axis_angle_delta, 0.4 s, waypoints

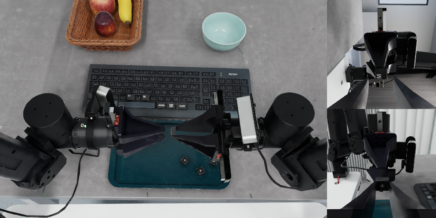R 176 -25 154, 2 100 -1, 100 -2 -2, 15. L 174 14 158, 0 -100 -1, 1 -1 100, 27. Camera -33 5 623, 48 0 -87, -1 -100 0

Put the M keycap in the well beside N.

right position: 0.0 0.0 0.0; rotation: -0.25 0.16 0.95 0.1; gripper: 0.8
left position: 0.3 -1.2 0.1; rotation: 0.63 0.76 0.13 0.2; gripper: 2.8
